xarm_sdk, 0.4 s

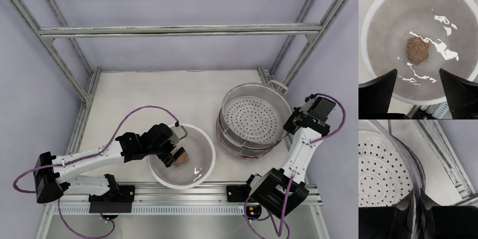R 238 -455 207, 60 -22 -77, -50 -86 -14, 9. L 151 39 159, 37 -54 -76, -83 -56 0, 84. Camera -165 -16 953, 51 2 -86, 1 -100 -2
right.set_servo_cartesian([238.2, -454.9, 207.1, -169.6, -38.7, -36.8])
right.set_gripper_position(89)
left.set_servo_cartesian([151.4, 38.7, 158.8, 180.0, -40.7, -55.6])
left.set_gripper_position(844)

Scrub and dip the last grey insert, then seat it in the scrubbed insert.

right.set_servo_cartesian([235.5, -452.0, 208.8, -168.9, -38.9, -37.0])
right.set_gripper_position(0)
left.set_servo_cartesian([151.4, 38.7, 158.7, 180.0, -40.6, -55.6])
left.set_gripper_position(850)
